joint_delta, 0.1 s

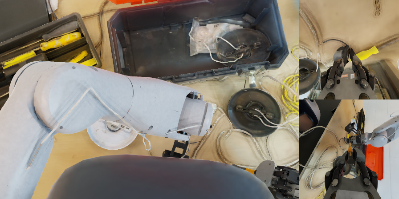R joints -44 13 -1 -118 -121 19 -45, 186 -239 183, 14 89 -44, 38 36 85, 13. L joints -4 -106 47 -74 96 -42 10, 297 -57 11, 0 0 -100, 15 99 0, 2. Camera 189 5 1027, 17 2 -99, 11 -99 0

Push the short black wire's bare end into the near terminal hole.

R500500500500500500500487 L500500500500500500500498
